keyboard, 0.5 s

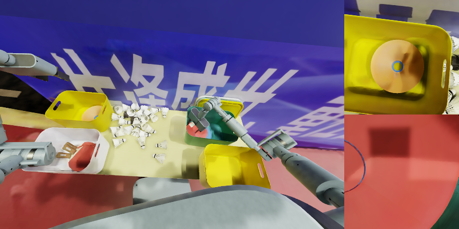R 216 824 409, -6 100 7, -57 -9 82, 88. L -534 416 450, -4 86 51, 100 0 7, 88. Base. Head -11 58. Camera 850, 5 85 53, 100 -6 0

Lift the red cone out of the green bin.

R> a2 r2 w2 x77
